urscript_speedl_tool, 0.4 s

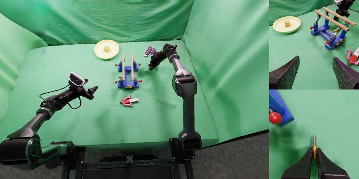R 124 852 632, -36 91 21, 49 0 87, 9. L -232 728 401, 53 50 69, 80 -1 -60, 70. Camera 883, 1 89 46, 100 -1 0

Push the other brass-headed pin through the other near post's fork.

speedl(in_tool([-0.001, 0.000, 0.000, 0.00, 0.00, 0.01]), a=5) # right
rq_move(255) # right
speedl(in_tool([0.000, 0.000, 0.000, 0.00, 0.00, 0.00]), a=5) # left
rq_move(77) # left
